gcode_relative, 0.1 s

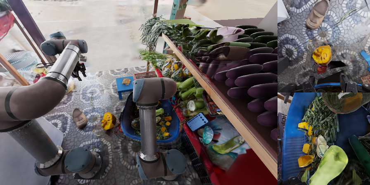R 488 -195 215, -49 -56 -66, 29 61 -74, 88. L 533 387 551, -19 -25 -95, 95 -28 -12, 52. Camera -111 -40 1163, 64 -1 -77, 2 -100 3

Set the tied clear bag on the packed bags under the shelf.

T1 G91 G1 X5.4 Y6.2 Z5.5
T2 G91 G1 X0.0 Y0.0 Z0.0 A0.0 B0.0 C0.0 S52.6
